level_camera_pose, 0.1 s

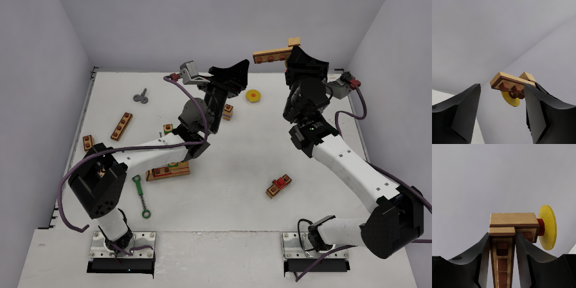R 224 546 587, 33 -12 94, 30 95 1, 31. L 63 565 559, 26 -34 91, 45 -79 -42, 58. Camera 965, 1 87 49, 100 -1 0
R556637397533488594530595501031 L516641390526466591545421458058

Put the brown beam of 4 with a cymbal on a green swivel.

R552634399536483592506599516000 L517639394524464590541420457057
